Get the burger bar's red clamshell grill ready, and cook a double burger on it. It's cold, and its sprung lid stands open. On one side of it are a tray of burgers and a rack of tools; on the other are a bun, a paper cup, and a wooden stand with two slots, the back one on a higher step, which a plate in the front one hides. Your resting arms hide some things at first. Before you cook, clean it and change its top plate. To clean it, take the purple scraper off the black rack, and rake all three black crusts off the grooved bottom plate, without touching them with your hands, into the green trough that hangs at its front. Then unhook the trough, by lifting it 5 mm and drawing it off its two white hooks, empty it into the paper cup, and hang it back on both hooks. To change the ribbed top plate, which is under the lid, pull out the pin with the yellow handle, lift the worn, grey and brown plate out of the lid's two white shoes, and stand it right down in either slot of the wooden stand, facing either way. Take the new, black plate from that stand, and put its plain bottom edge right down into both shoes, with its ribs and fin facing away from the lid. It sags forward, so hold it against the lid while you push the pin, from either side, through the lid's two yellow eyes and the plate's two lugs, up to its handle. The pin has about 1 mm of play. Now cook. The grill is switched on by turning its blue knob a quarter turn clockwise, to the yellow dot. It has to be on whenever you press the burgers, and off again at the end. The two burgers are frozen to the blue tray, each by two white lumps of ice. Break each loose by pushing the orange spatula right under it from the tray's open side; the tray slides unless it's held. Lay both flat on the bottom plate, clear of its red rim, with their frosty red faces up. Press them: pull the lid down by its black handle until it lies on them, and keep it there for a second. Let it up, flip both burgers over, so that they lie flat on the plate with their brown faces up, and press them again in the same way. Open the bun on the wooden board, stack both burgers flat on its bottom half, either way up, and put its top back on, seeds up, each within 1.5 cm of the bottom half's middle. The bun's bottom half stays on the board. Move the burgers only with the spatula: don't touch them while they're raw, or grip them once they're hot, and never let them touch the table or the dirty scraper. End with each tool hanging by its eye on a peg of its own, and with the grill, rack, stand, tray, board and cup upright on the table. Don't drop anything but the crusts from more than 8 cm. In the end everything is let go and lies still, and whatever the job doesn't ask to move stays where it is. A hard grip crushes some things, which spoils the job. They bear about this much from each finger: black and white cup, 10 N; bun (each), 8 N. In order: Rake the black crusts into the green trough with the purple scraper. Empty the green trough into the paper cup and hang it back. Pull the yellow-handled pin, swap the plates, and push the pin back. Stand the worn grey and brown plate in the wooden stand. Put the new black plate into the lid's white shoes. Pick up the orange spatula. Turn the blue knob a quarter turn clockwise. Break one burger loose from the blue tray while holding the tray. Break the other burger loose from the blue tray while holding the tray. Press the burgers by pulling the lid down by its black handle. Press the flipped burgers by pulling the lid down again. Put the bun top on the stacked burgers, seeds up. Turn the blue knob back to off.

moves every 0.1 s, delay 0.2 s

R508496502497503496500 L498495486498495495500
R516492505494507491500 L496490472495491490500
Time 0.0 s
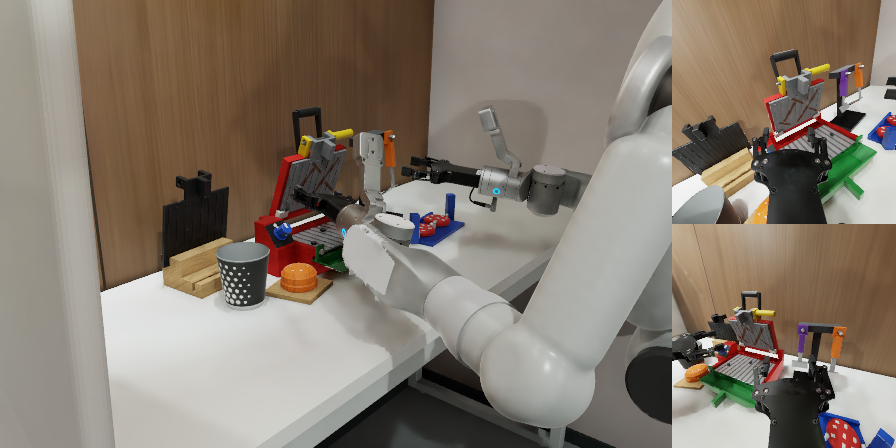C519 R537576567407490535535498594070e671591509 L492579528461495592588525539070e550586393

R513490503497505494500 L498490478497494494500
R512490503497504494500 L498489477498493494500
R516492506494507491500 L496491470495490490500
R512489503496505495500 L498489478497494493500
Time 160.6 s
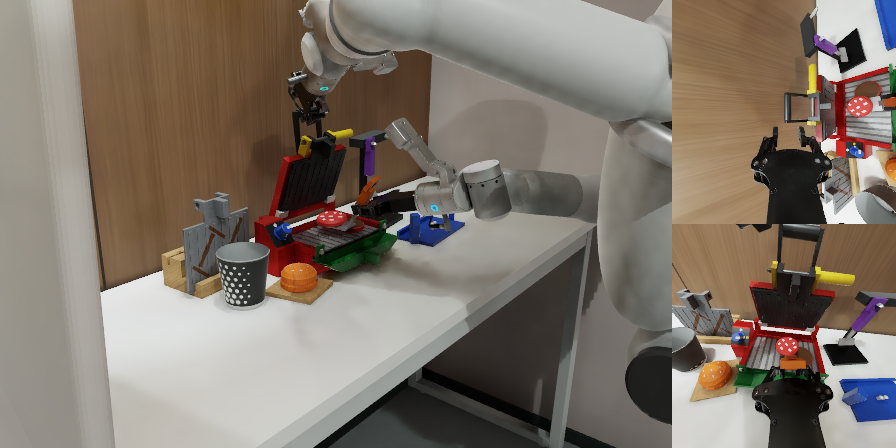C519 R511589538426529561561488579016e634580524 L486543541477544587537587466038e513499405

R503498502515500489490e494500495 L502500503
R504499505515500489490e497502495 L502500502
R505501505515500489490 L502500502
R502500501509500493490 L502500503
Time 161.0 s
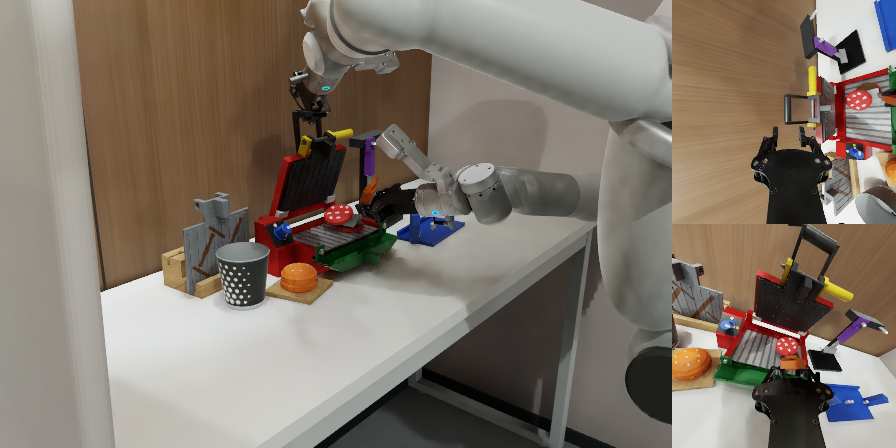C519 R513588540431526568557461573016e632579524 L486543542477544587537587466038e513499406

R498497497503500498490 L503500503
R496494495e498505489 L503501503
R496493495e498506487 L502501502
R497494495 L503501502
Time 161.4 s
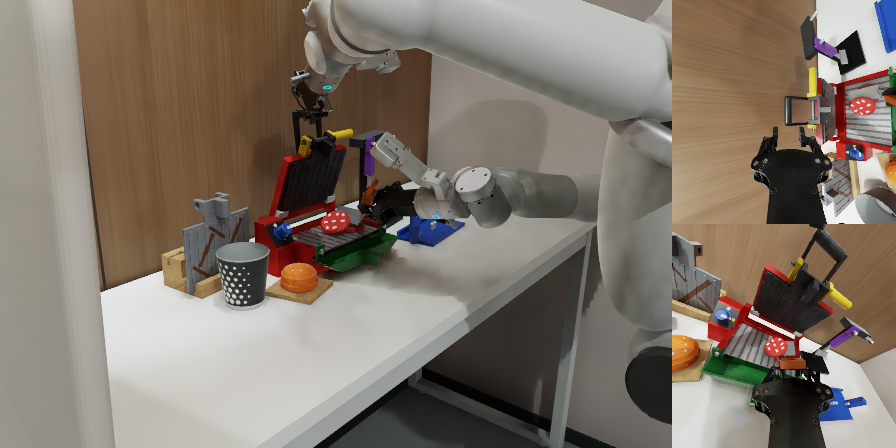C519 R514588540433524571553449568016e631579524 L487543542477544587537587466038e513498406

R497492496 L503500503
R495489494 L503500503
R493486492 L503500503
R491489489 L502501502
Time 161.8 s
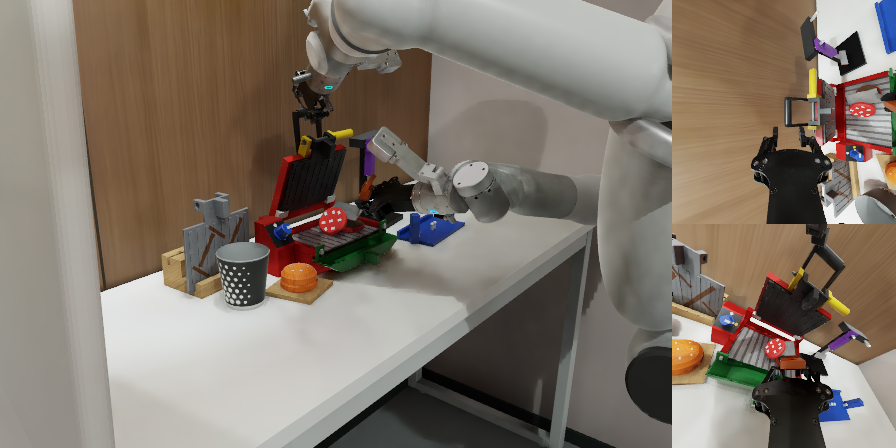C519 R512585539434525571553449568016e629580520 L487543543477544587537587466038e513498407

R490493489e490501485 L502501503
R487498486e489501482 L502501503
R486503483 L502500503
R486504484497500501490 L502500502
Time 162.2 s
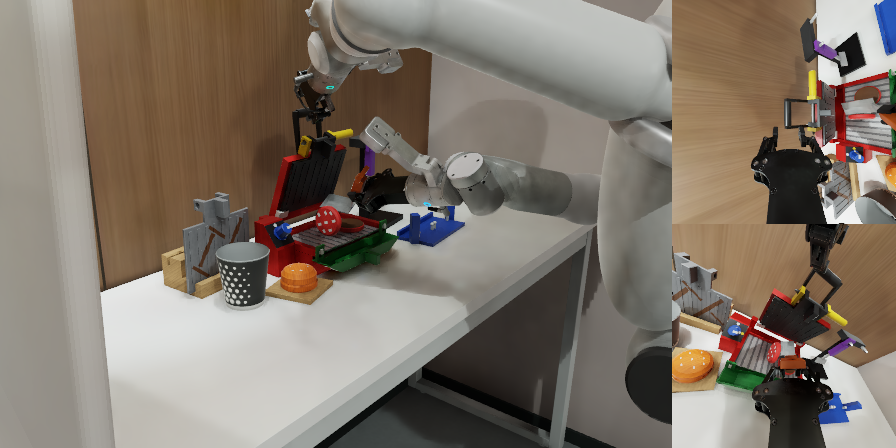C519 R509581534433524571553449567016e625579516 L488543543477544587537587466038e513498407

R487504485496500503490 L502500502
R506503498494498504490 L502500502
R525502510493497504490 L503500502
R533503517493498504490 L502500502
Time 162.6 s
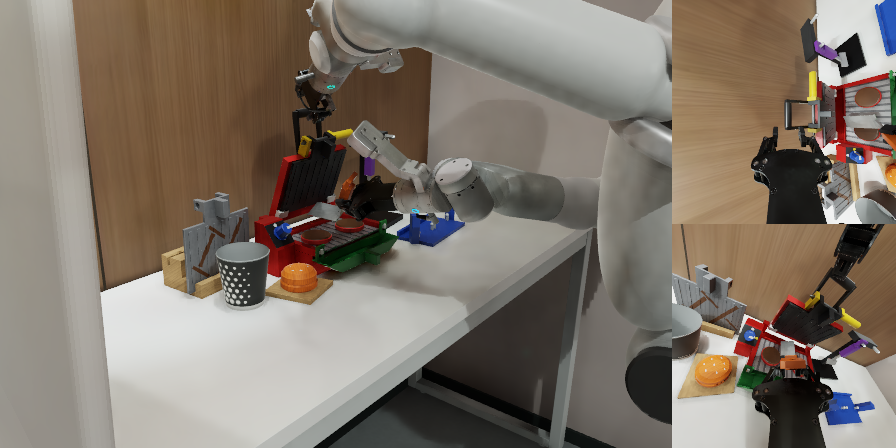C519 R504582529432525569554453570016e622580512 L488543544477544587537587466038e513498408

R532502514492497505490 L503500503
R532502515491497505490 L502500503
R532502516492497505490 L502500502
R532502515493497505490 L501501502
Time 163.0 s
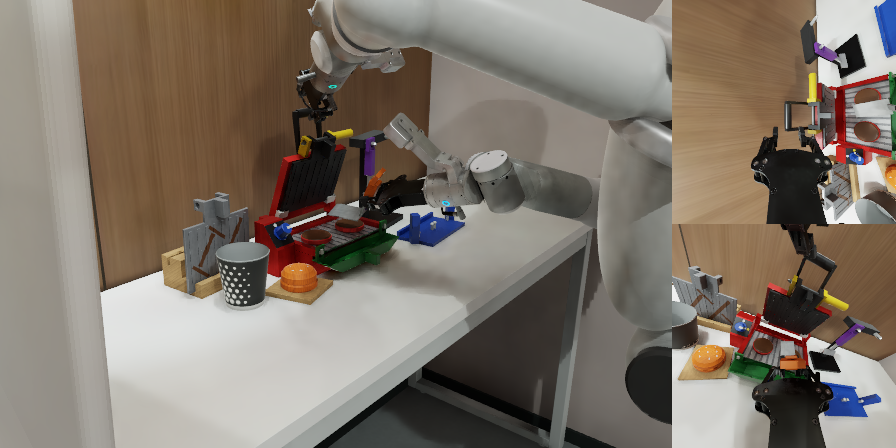C519 R516583534427528563553465577016e637584519 L489543544477544587537587466038e513498408

R534502515492497505490e545502511 L502501502
R533502515492497504490e544500509 L502501502
R533502515492498504490 L502500502
R532502515492498505490 L502500502
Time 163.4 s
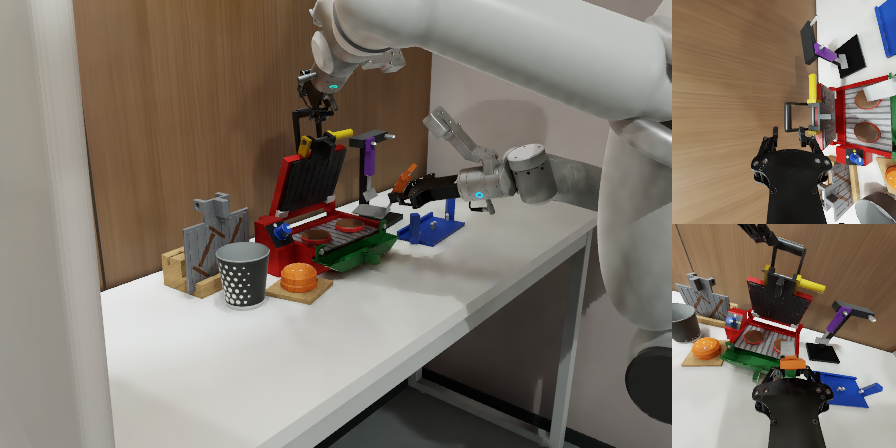C519 R529584540422529556552478583016e654584525 L489543545477544587537587466038e513498409

R530502514493497504490 L502500502
R520502510496498502490 L502500502
R516501508497499502490 L501500502
R515501506496499502490 L501500502
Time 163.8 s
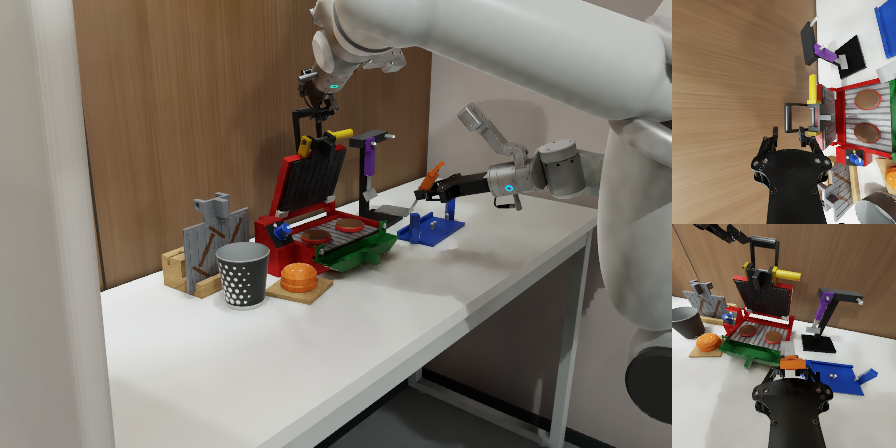C519 R541584545419529550549490586016e671581529 L489543545477544587537587466038e514498409

R515501507497499502490
R512500505497499502490
R511501505
R508500504498499501490
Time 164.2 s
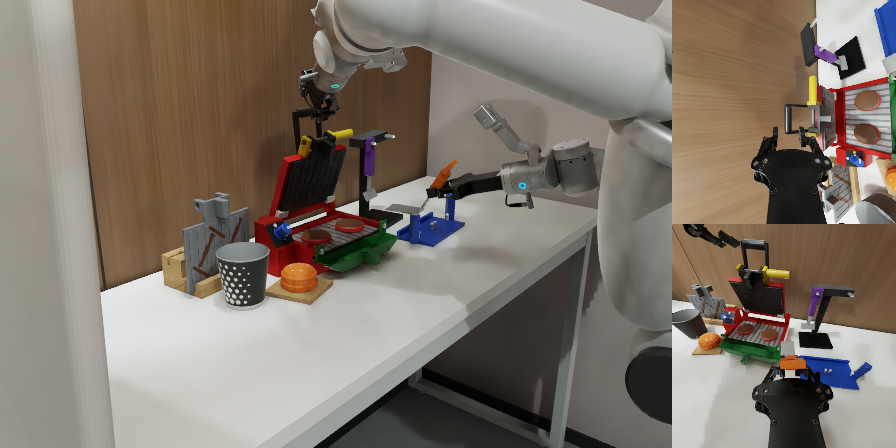C519 R547585548417529547548496587016e679578530 L490543545478544587537587466038e514498409

R507500503 L501500500
R507500503499499501490
R507500502498499501490 L501500501
R507500503
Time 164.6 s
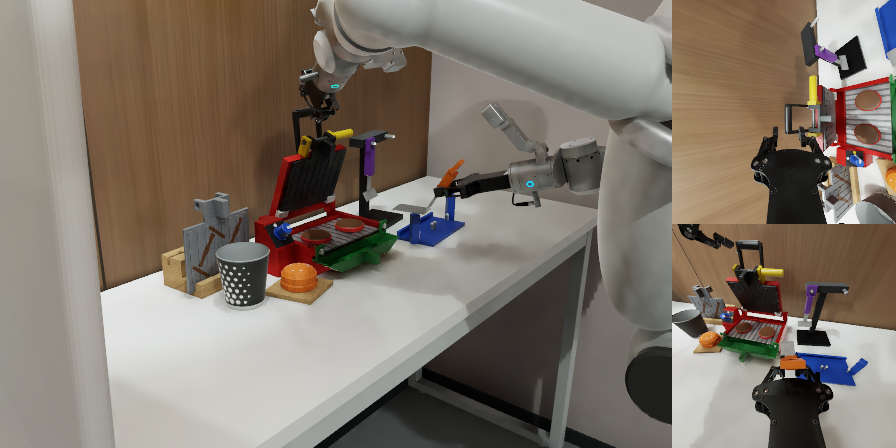C519 R550585550416529546547499588016e684575531 L490543545477544587537587466038e514498409

R504500502
R501500500
hold
hold
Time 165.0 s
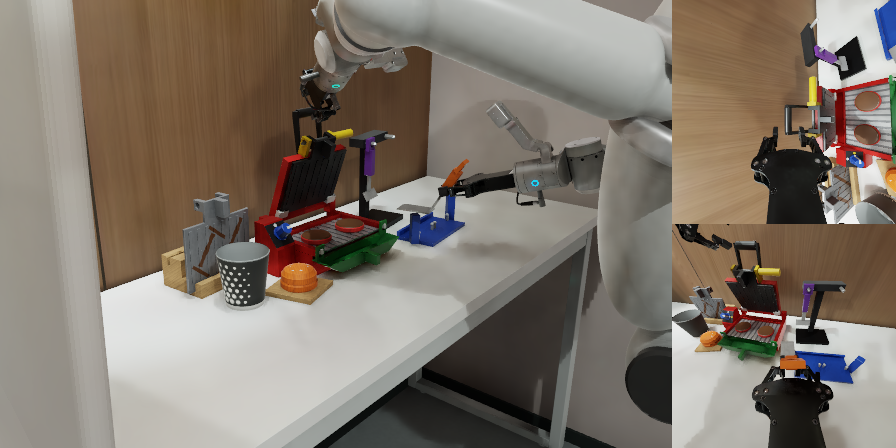C519 R552585550415529545547500588016e687574532 L490543546477544587537587466038e514498410

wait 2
L497506509
L495510516
L497511517
L498507512
L498505510
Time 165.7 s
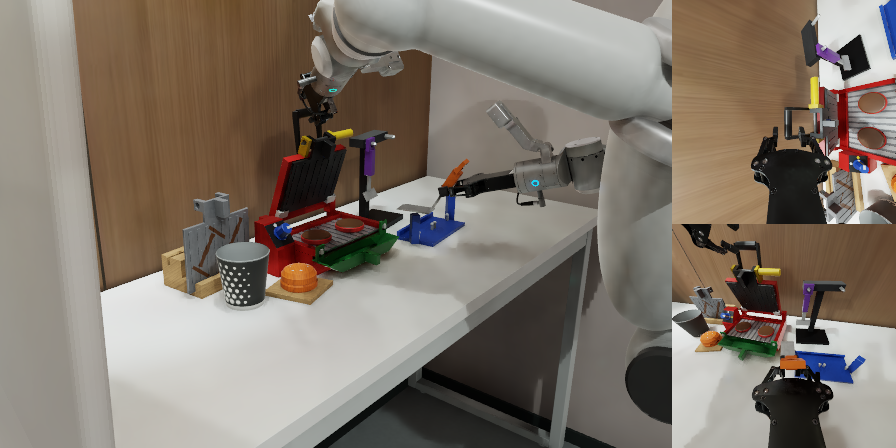C519 R552585550415529545547500588016e687574532 L489545550477544587537587466038e514499414

L497504509
L498504509
L499504507
L499504507
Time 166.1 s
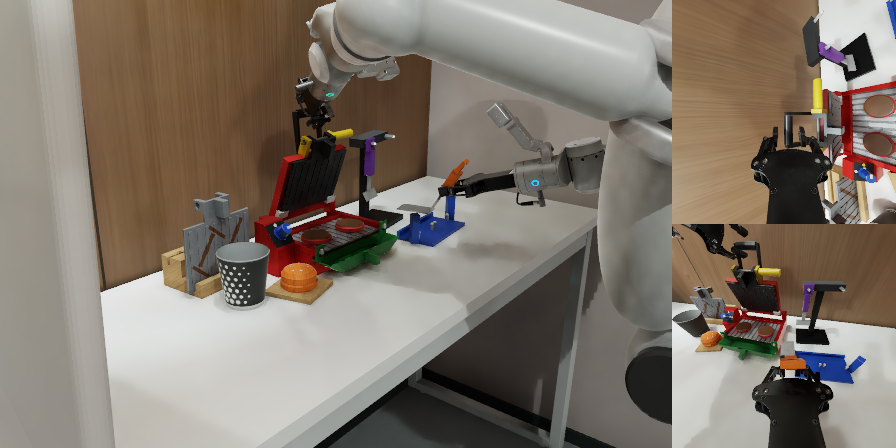C519 R552585550415529545547500588016e687574532 L488547554477544587537587466038e514501418

L499503507
L499503507
L499502505
L500501502
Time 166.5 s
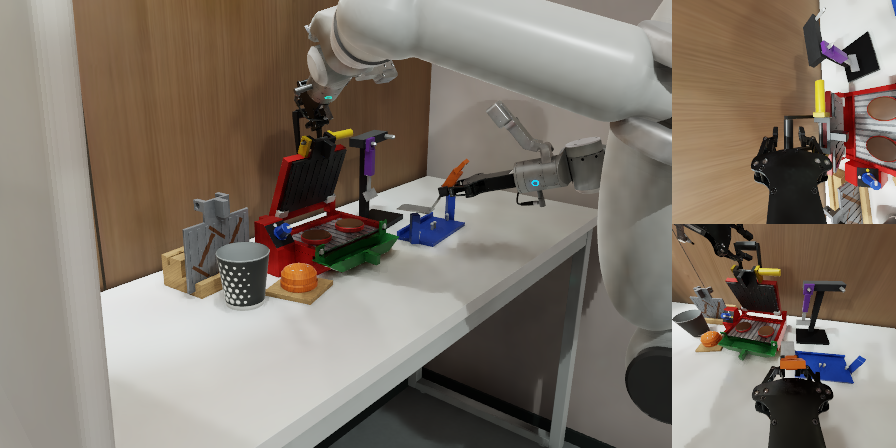C519 R552585550415529545547500588016e687574532 L487549557477544587537587466038e514502421

hold
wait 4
L500500500501500500495
L500500500501500500495
L500501499500500500495
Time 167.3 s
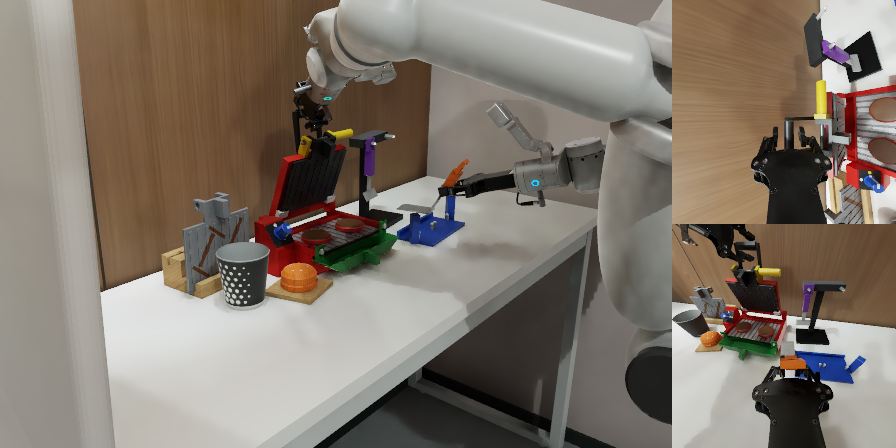C519 R552585550415529545547500588016e687574532 L487549557477543587537587467037e515502422

L499500499500500500495
L499500499500500500495
L499500500500500500495
L500500500500500500495
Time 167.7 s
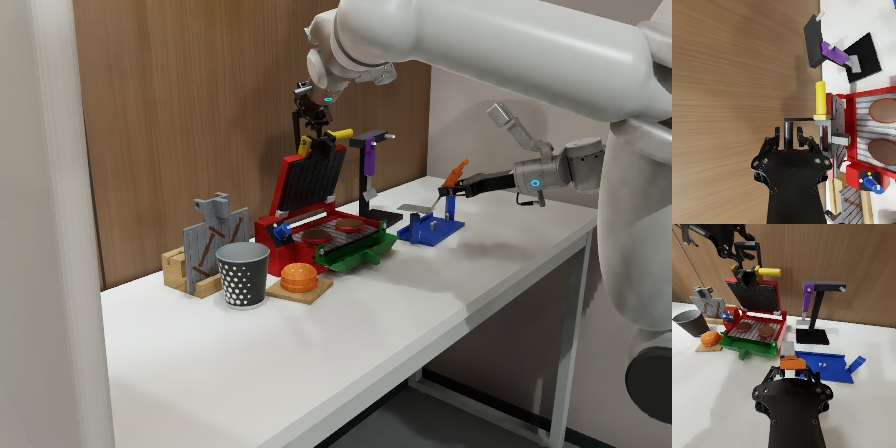C519 R552585550415529545547500588016e687574532 L487549557478543587537587467030e515503422

L500500500500500500495
L500500500500500500495
L500500500500500500495
L500500500500500500495
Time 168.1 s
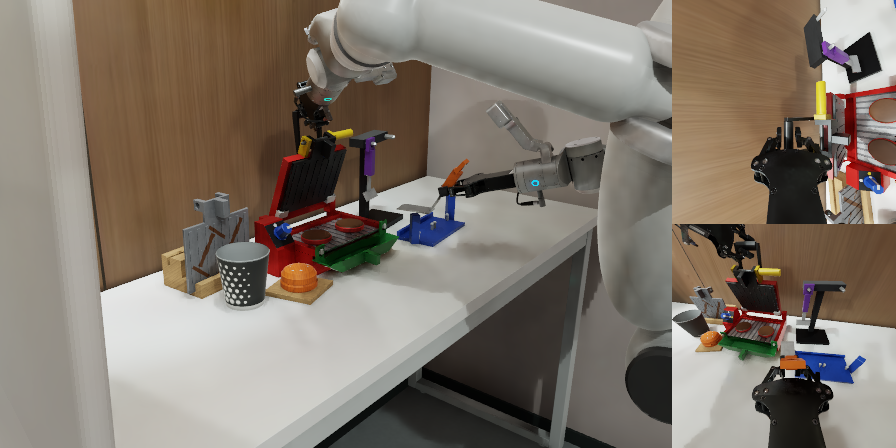C519 R552585550415529545547500588016e687574532 L487549557478543587537587467024e514503422

L500500500500500500495
L500500500500500500495
L500500500500500500495
L500500500500500500495
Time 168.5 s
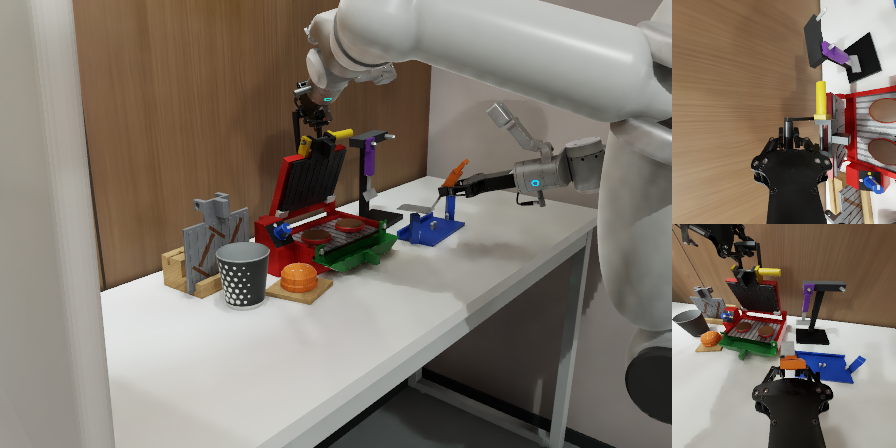C519 R552585550415529545547500588016e687574532 L487549557478543587537587467017e514503422

L500500500500500500495
L500500500500500500495
L500500500500500500508
hold
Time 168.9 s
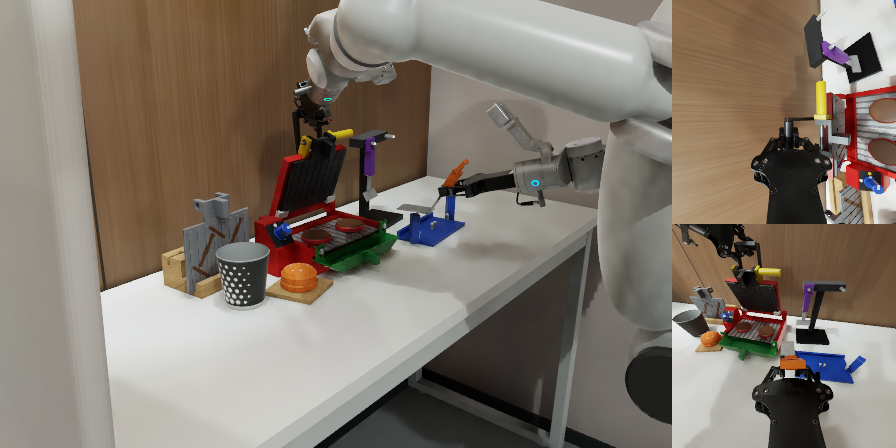C519 R552585550415529545547500588016e687574532 L487549557478543587537587467016e514503422

L511503490501500501500
L522507481501500502500
L527509476501501502500
L526513477501501502500
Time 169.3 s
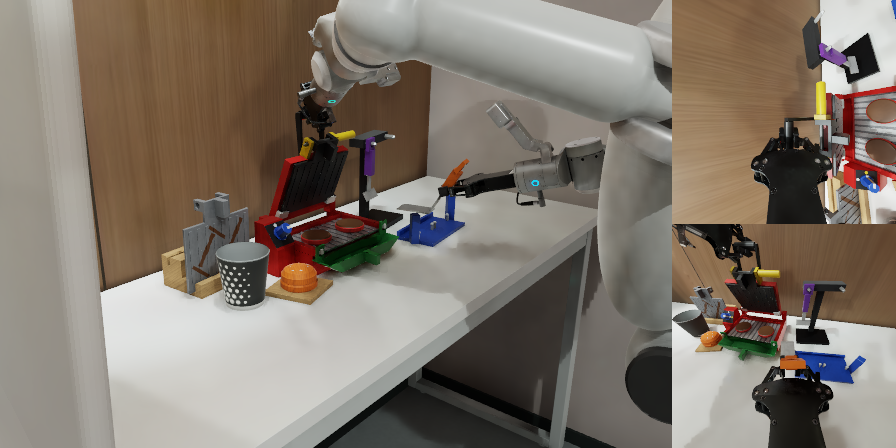C519 R552585550415529545547500588016e687574532 L490549555477542588536587468016e514503419

L526516478502500502500
L525517478
L524521479501500502500
L522523480502500502500
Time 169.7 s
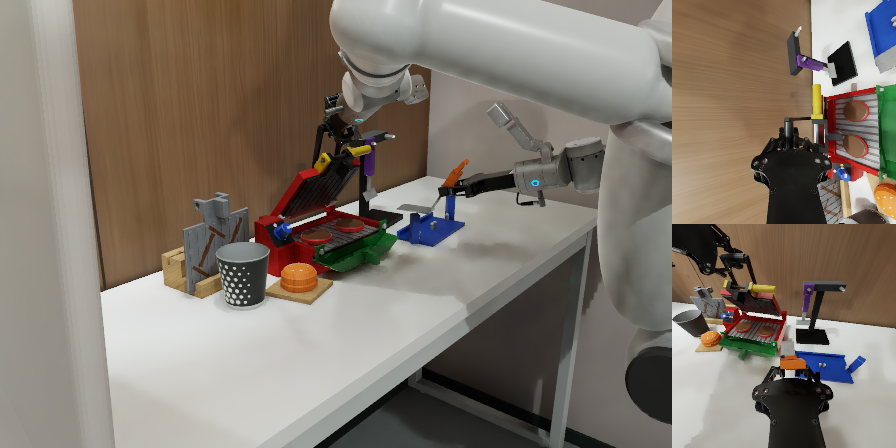C519 R552585550415529545547500588016e687574532 L500554546476539589533589470016e512503411

L522524481502501502500
L520528482e498508496
L518530484501500501500e498509499
L518531484501500502500
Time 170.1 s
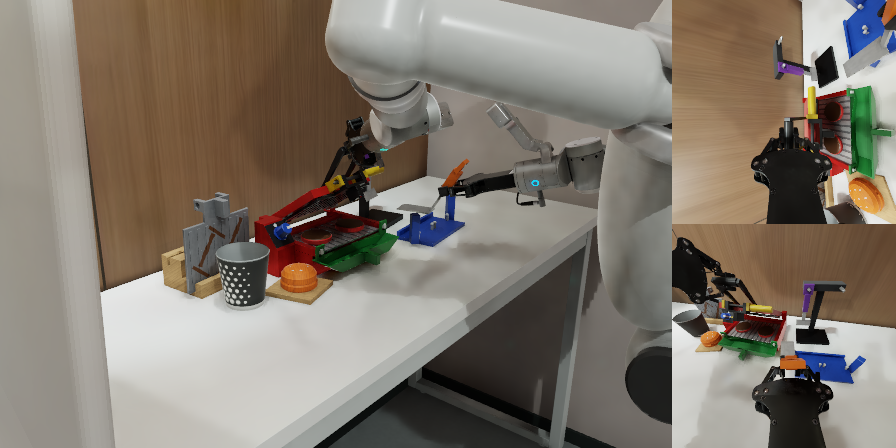C519 R552585550415529545547500588016e687574532 L509563538475535590530591473016e511507407

L517535485501500502500
L514537487
L511531490500500501500
L508528493
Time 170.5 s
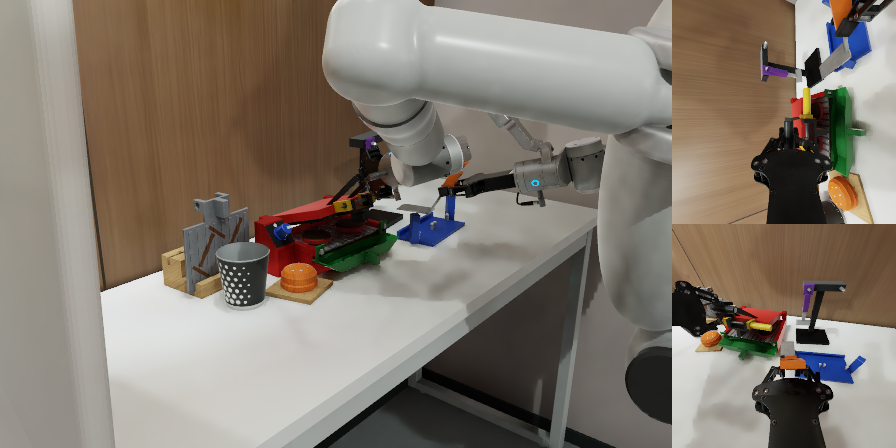C519 R552585550415529545547500588016e687574532 L515574532473531591527593476016e510512407

L507528494501500501500
L506525495
L504521496
L502511498
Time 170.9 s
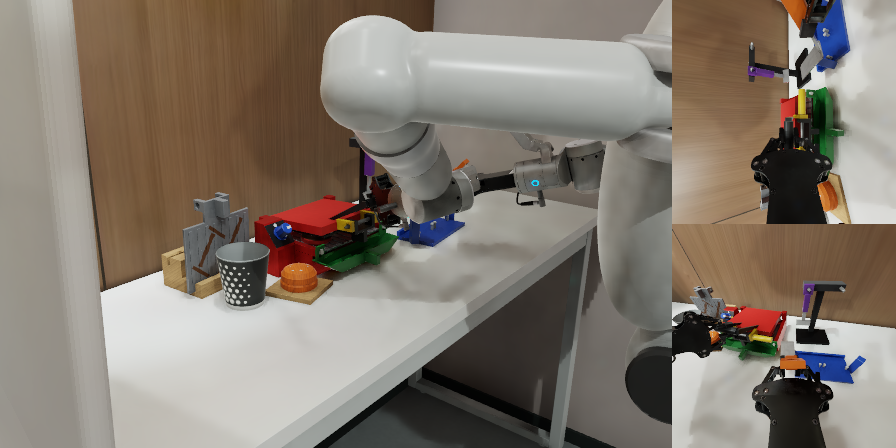C519 R552585550415529545547500588016e687574532 L518585530473529592526594478016e510518409

L501506499
L501506499
L501506499
L501506499
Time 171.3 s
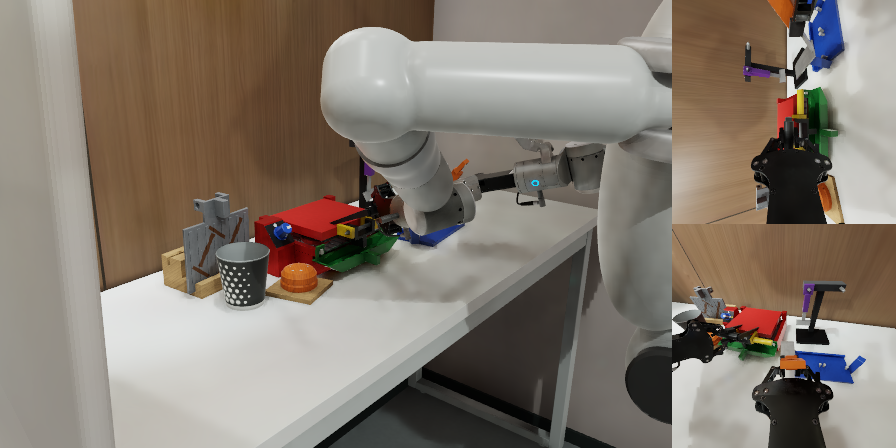C519 R552585550415529545547500588016e687574532 L518587529473528592525594478016e510519409

L501506499
L501506499
L501506499
L501506499
L501506499
L501506499
L501506498
L501506498
L501506499
L497486502
L492467506497500498500
L485452512497500497500
L482450516498500498500
L476451520499499499500
L474456522499499498500
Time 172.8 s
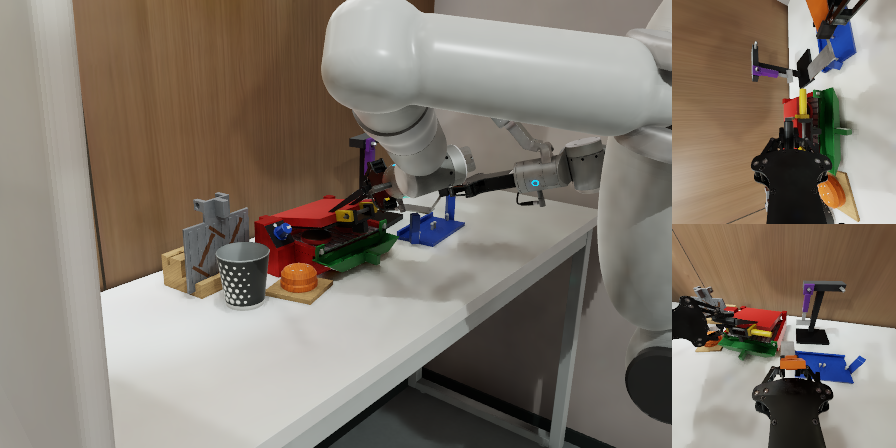C519 R552585550415529545547500588016e687574532 L515576532475535590529592473016e510512407

L471462525498500498500
L469466526498500498500
L471475525498499498500
L474482522498499498500
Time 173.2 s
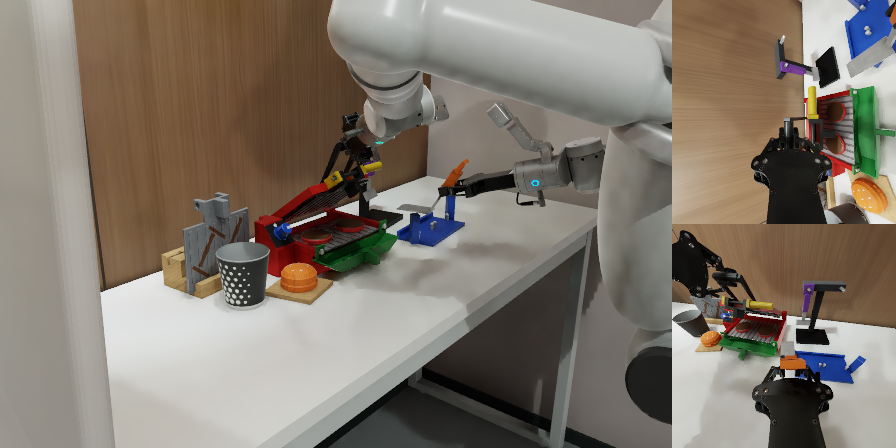C519 R552585550415529545547500588016e687574532 L505559542476538589532590471016e512504408

L478487519
L487493511
L489496509499500499500
L488496510
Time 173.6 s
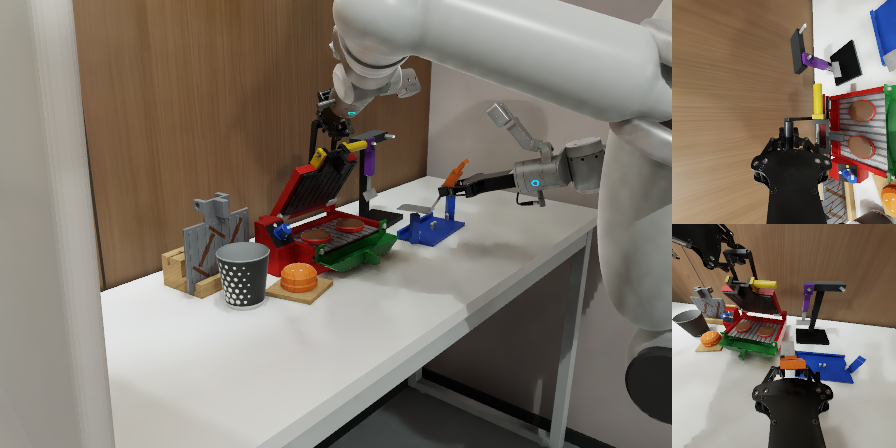C519 R552585550415529545547500588016e687574532 L495552550476541588535588469016e513501414

L488496510
L490498508499500499500
L492499507
L493499506
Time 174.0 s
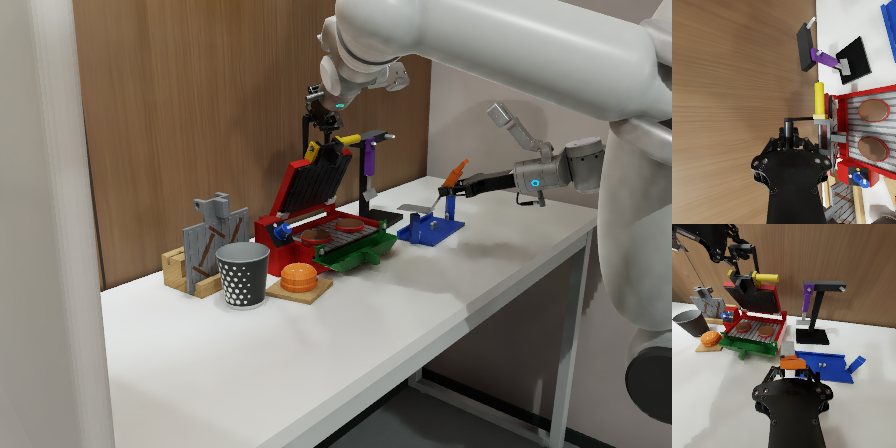C519 R552585550415529545547500588016e687574532 L491550554477542588536588468016e514501418

L494499505
L494499505499499499500
L494499505
L495499504
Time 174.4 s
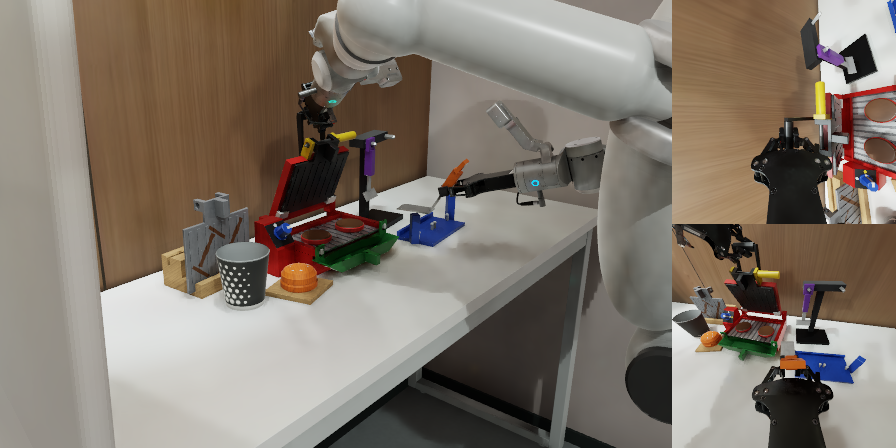C519 R552585550415529545547500588016e687574532 L489549556478543588536587467016e515501420

L498500502
hold
hold
hold
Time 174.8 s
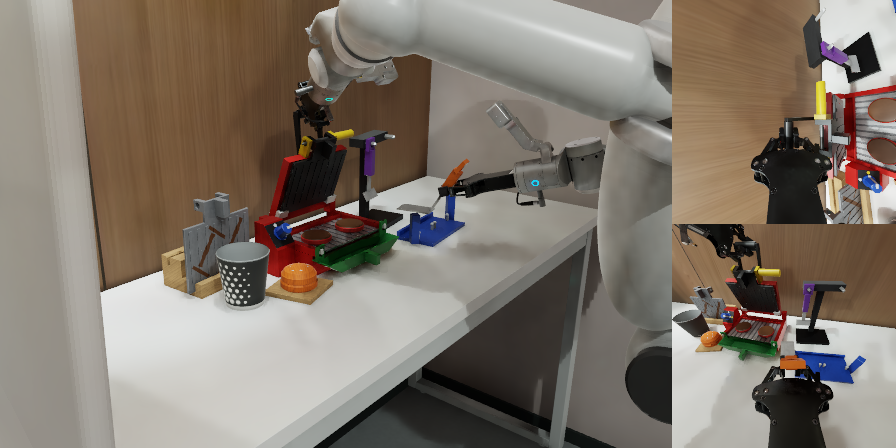C519 R552585550415529545547500588016e687573532 L487549557477543587537587467016e515501422

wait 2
Re499491511
Re498481522
Re496475527
Re494473528
R501501503e493469529
R503502504e491466529
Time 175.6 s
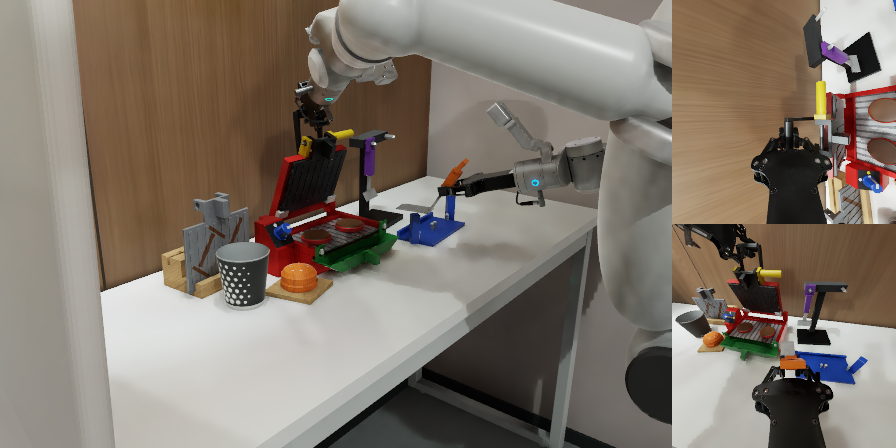C519 R551584549415529544546501589016e686568539 L487549557477543587537587467016e515501422

R504502505e490463529
R505503506e488461528
R505503508e490466523
R506503508
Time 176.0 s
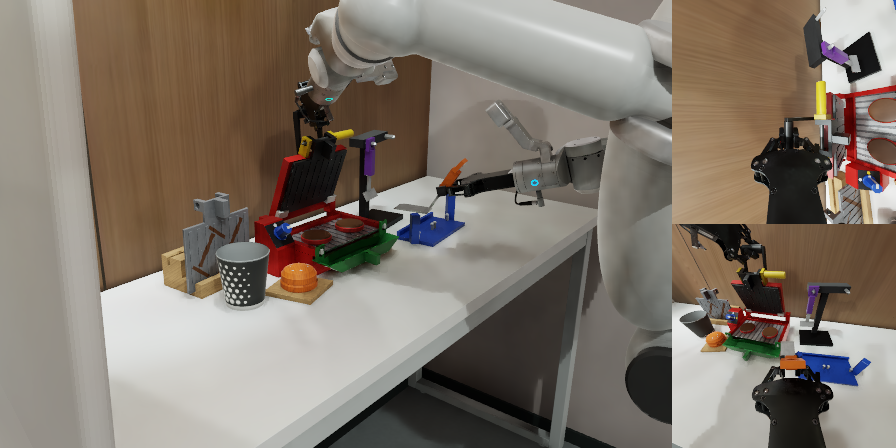C519 R551584548414528543545501589016e682559547 L487549557477543587537587467016e515501422

R505503507
R504504505
R503502504
R503503502
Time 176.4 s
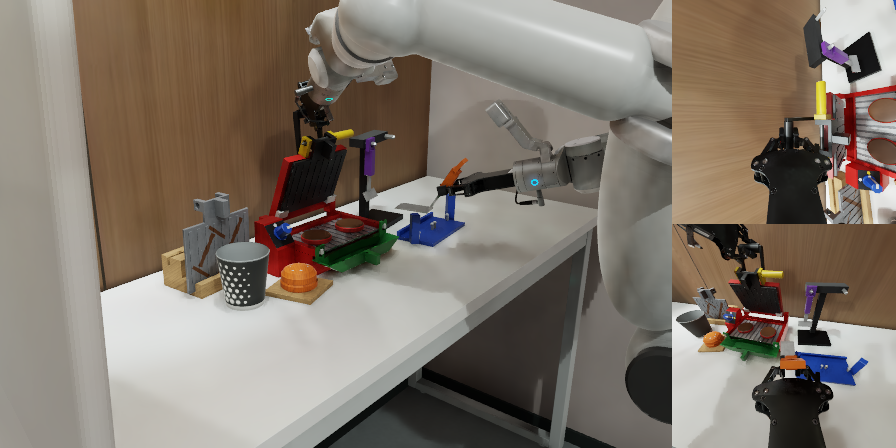C519 R551584549415529544546500589016e681553551 L487549557477543587537587467016e515501422

R502503500
R501502499
hold
hold
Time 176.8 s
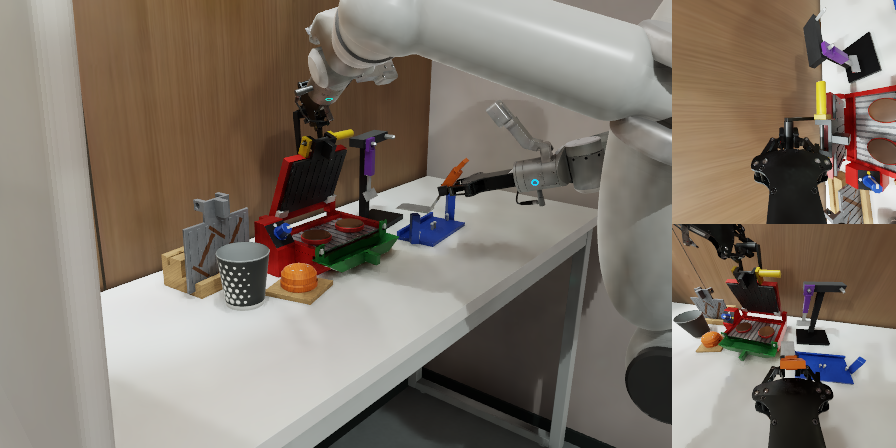C519 R552584550415529545547500588016e680552552 L487549557477543587537587467016e515501422

hold
hold
R496500496 L500500500500500500540
R491501492 L500500500500500500540
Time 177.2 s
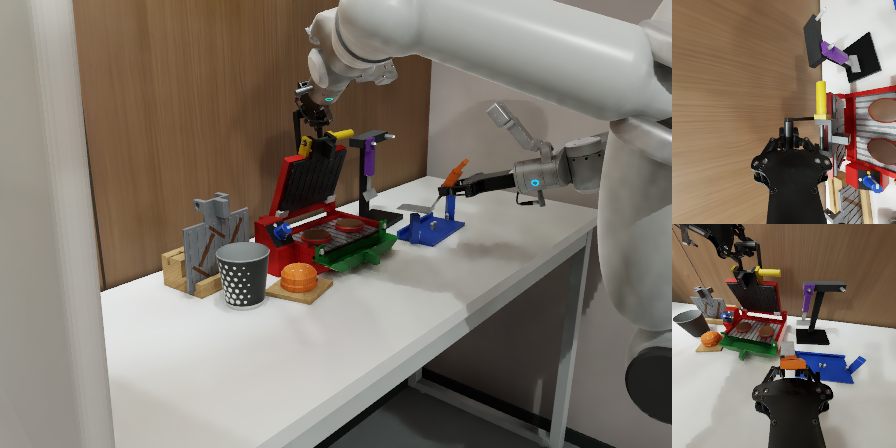C519 R552585550415529545547500588016e680552552 L487549557477543587537587467016e515501422

R488501489499500499490 L503493487500500500540
R488501489 L506486475500500500523
R488500489499501500490 L504484471501499499512
R488500489 L505488472501498498500
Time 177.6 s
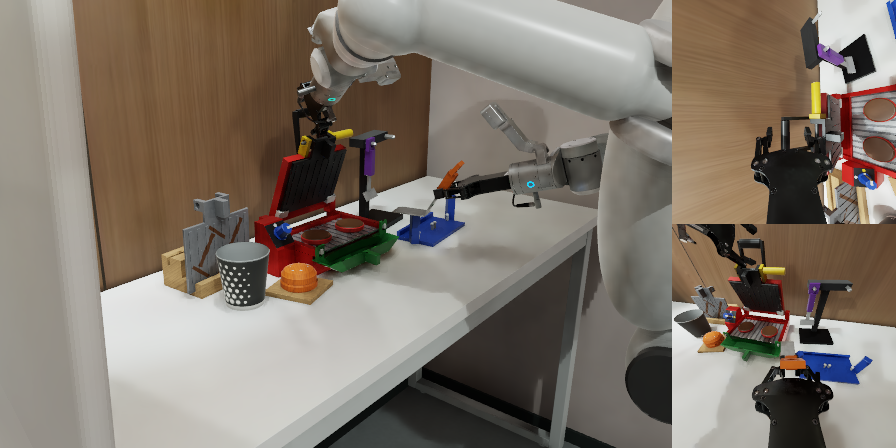C519 R549585547416530545547501588016e676554552 L489548554478544587537586466062e514500419

R488500488499500499490 L503498475502493494500
R488501489 L501505478503489491500
R488500489 L502512480503489489500
R488501489500500499490 L502514481503488488500
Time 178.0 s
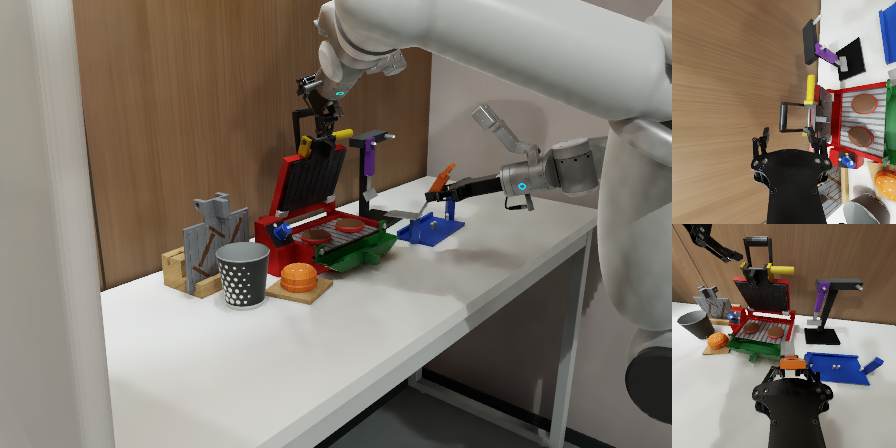C519 R544585543417532545548501588016e669558551 L490546543474544586545584471069e513499408

R488501489 L501514481503487488500
R488501489499500499490 L502514481503488488500
R489501490 L501515481503488488500
R488500490500501499490 L500515480503487488500
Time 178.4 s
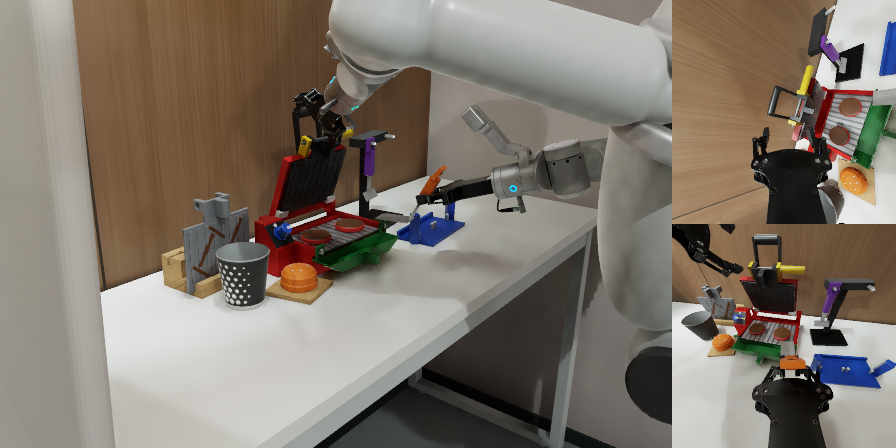C519 R540586539417533546549501587016e663561550 L490551536466546582563576484069e512503403

R488501490e485514490 L501517480504486487500
R488502488e487514489 L501518479504486487500
R489503489499500499490 L501520479503487487500
R488502489 L500520480503487487500
